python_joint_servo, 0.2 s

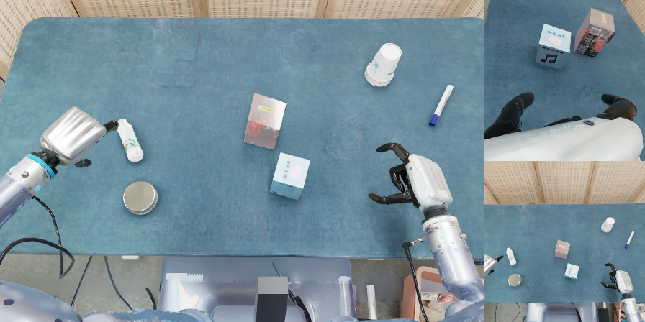R joints 11 -87 3 -98 -79 79 -2, 327 -236 137, 33 72 -61, 94 -17 30, 88, tips -2 81 134, -9 153 141, -21 78 98, -34 85 78, -49 82 68. L joints -25 -67 2 -78 98 68 16, 378 350 138, 29 -6 -96, 77 -58 26, 79, tips -11 77 136, 0 144 143, 12 81 93, 28 85 80, 45 83 71. Camera 24 35 876, 40 1 -91, 3 -100 0
right.servo_j([0.192, -1.519, 0.046, -1.702, -1.371, 1.383, -0.039])
right.gripper.move(0.088)
right.move_thumb(-0.002, 0.081, 0.134)
right.move_index(-0.009, 0.153, 0.141)
right.move_middle(-0.021, 0.078, 0.098)
right.move_ring(-0.034, 0.085, 0.078)
right.move_little(-0.049, 0.082, 0.068)
left.servo_j([-0.440, -1.173, 0.032, -1.360, 1.702, 1.180, 0.281])
left.gripper.move(0.079)
left.move_thumb(-0.011, 0.077, 0.136)
left.move_index(0.000, 0.144, 0.143)
left.move_middle(0.012, 0.081, 0.093)
left.move_ring(0.028, 0.085, 0.080)
left.move_little(0.045, 0.083, 0.071)

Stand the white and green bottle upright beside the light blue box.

right.servo_j([0.173, -1.440, 0.036, -1.734, -1.407, 1.427, -0.075])
right.gripper.move(0.096)
right.move_thumb(-0.001, 0.082, 0.134)
left.servo_j([-0.511, -1.191, 0.050, -1.308, 1.729, 1.117, 0.291])
left.gripper.move(0.077)
